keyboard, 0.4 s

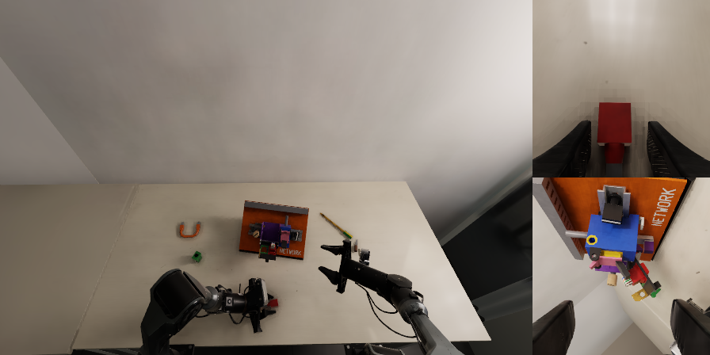R 208 742 319, -70 43 57, -8 74 -67, 70. L 36 909 218, 77 62 12, 15 -1 -99, 41. Camera 926, 2 74 67, 100 -2 0

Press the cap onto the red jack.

L> d1
